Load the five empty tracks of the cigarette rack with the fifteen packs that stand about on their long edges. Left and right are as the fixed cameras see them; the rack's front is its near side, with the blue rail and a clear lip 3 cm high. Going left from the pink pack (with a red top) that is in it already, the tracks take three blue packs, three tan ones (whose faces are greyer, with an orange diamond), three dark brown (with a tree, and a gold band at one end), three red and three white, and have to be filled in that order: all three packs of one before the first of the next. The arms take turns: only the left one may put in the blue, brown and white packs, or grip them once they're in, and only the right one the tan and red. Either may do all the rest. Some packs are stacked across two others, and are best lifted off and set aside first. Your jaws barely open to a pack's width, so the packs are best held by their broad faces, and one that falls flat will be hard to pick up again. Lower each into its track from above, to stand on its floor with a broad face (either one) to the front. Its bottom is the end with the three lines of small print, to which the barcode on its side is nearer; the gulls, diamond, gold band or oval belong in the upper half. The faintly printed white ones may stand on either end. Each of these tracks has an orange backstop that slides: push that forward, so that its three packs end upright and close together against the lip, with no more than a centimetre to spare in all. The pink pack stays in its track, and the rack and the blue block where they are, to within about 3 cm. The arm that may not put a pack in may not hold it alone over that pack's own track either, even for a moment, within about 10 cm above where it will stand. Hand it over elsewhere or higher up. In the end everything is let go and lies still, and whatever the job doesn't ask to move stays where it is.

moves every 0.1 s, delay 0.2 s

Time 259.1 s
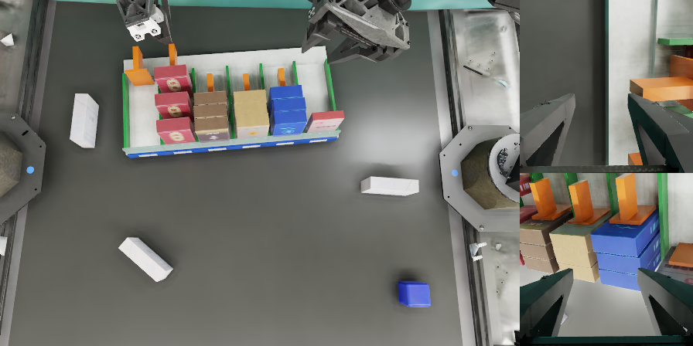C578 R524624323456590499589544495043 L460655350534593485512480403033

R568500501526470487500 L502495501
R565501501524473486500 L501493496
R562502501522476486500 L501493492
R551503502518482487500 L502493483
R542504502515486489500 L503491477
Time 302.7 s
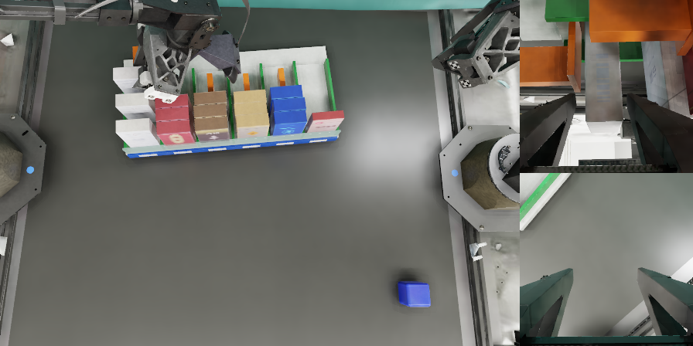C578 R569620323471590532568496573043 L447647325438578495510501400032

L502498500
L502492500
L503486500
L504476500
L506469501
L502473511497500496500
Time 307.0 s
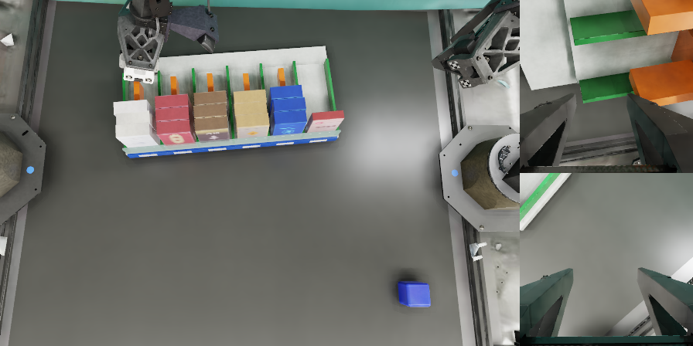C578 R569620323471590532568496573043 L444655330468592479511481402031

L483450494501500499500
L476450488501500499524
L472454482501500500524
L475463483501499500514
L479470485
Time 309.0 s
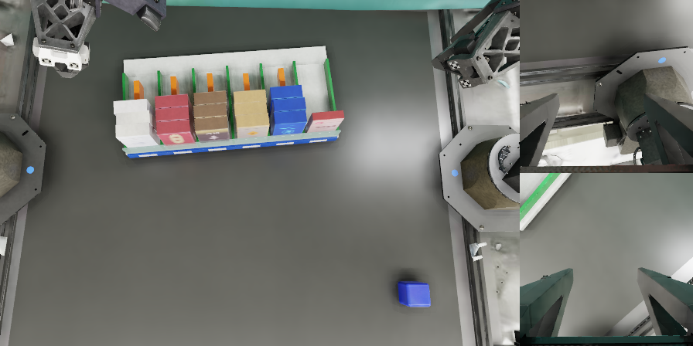C578 R569620323471590532568496573043 L430625320468592479510481402055

hold
hold
hold
hold
hold
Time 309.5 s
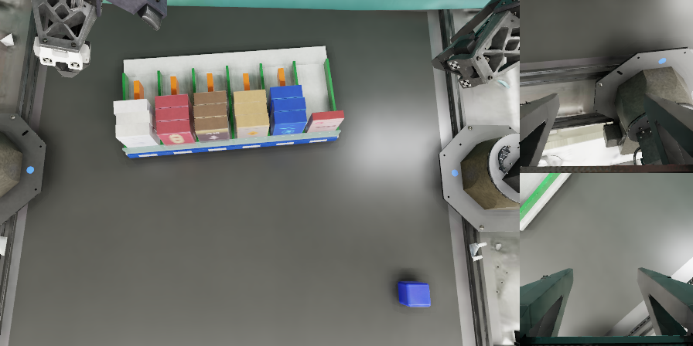C578 R569620323471590532568496573043 L430625320468593479511482402055

hold
hold
hold
hold
hold
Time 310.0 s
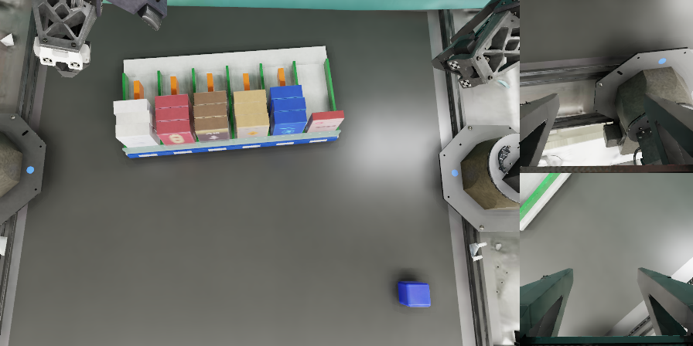C578 R569620323471590532568496573043 L430625320468593479511482402055

hold
hold
hold
hold
hold
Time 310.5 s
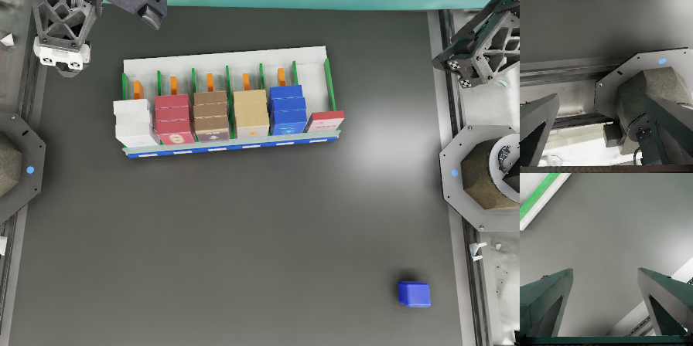C578 R569620323471590532568496573043 L430625320468593479511482402055

done
